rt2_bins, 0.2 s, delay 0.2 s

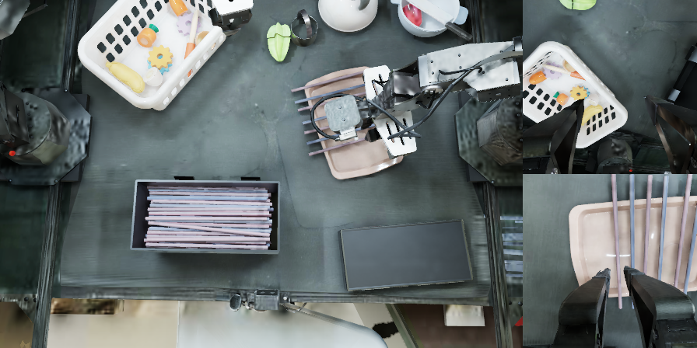R -15 -177 95, -4 20 -98, 97 25 1, 12. L 116 65 280, 1 0 -100, -96 -27 -1, 61. Camera -250 -8 838, 21 3 -98, 1 -100 -3

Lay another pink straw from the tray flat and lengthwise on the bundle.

0 129 125 123 128 129 129 204 128 128 128 128 128 128 2
